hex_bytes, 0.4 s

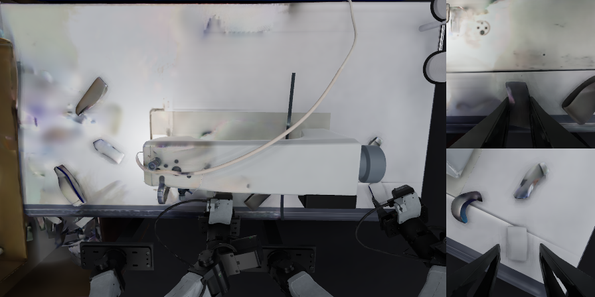R 414 816 -287, -20 89 42, 90 0 43, 59. L -24 827 -304, -1 89 46, 100 2 -1, 30. Camera 857, -2 98 -19, 100 2 0

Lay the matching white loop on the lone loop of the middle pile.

7DB7F383680580C81B73D80180580F80B80380FB7E
